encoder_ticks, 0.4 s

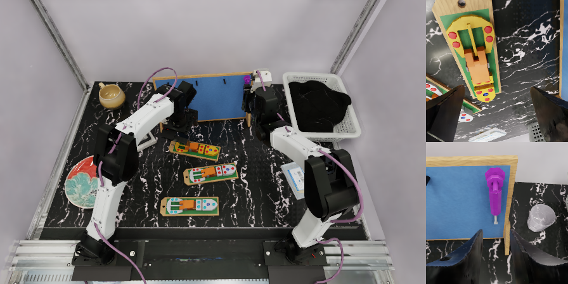R joints 18 100 66 19 12 3, 510 -176 210, 97 9 -23, 10 -100 1, 31. L joints -28 132 118 -67 -4 -101, 425 50 85, 18 -2 -98, 94 -28 18, 83. Camera -124 -21 889, 54 -2 -84, 0 -100 2
2251,3184,2799,2269,2185,2076,31,1728,3548,3395,1284,2004,894,83

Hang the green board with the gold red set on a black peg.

2251,3183,2799,2269,2185,2077,31,1764,3613,3472,1152,2051,882,84
